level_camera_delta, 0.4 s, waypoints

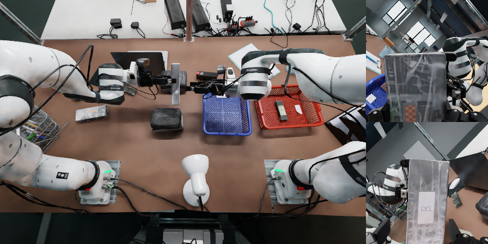R 10 653 405, -97 16 16, 23 70 68, 89. L -49 651 441, 100 1 -3, -1 -73 -69, 72. Camera 933, -2 95 32, 100 2 0

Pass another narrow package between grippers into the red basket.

R492513506500502499501 L501493504503497499460
